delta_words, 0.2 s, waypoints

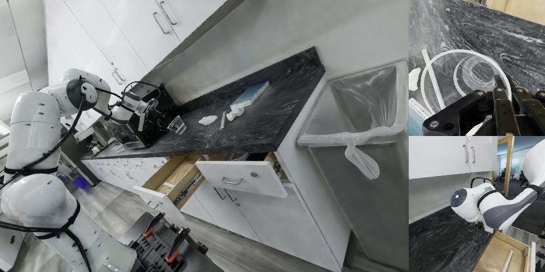R -337 222 1057, 48 84 -27, -73 55 41, 8. Camera 324, -19 31 93, 85 53 0

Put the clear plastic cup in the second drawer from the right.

R left 1 down 1 near 2 tipaway 0 close 1
